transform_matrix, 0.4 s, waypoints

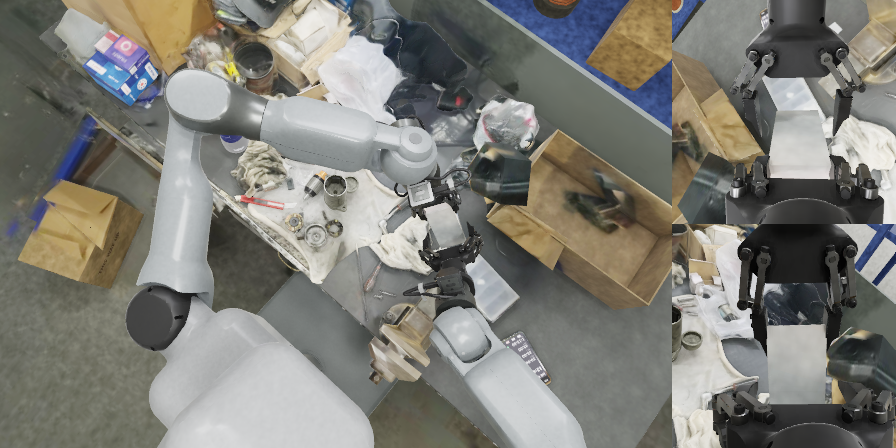R 500 -41 310, 65 44 -62, 74 -55 39, 89. L 509 -11 331, 17 -41 -90, -74 55 -39, 60. Camera 145 -20 1322, 19 17 -97, 66 -75 0
right matrix: 0.169 0.740 0.651 0.500 0.712 -0.549 0.438 -0.041 0.681 0.390 -0.620 0.310; gripper: 0.089
left matrix: -0.651 -0.740 0.167 0.509 -0.729 0.550 -0.407 -0.011 0.209 -0.387 -0.898 0.331; gripper: 0.060

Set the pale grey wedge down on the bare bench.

right matrix: 0.173 0.742 0.648 0.505 0.712 -0.549 0.438 -0.038 0.680 0.386 -0.623 0.302; gripper: 0.086
left matrix: -0.646 -0.745 0.167 0.509 -0.731 0.541 -0.415 -0.012 0.219 -0.390 -0.894 0.331; gripper: 0.044
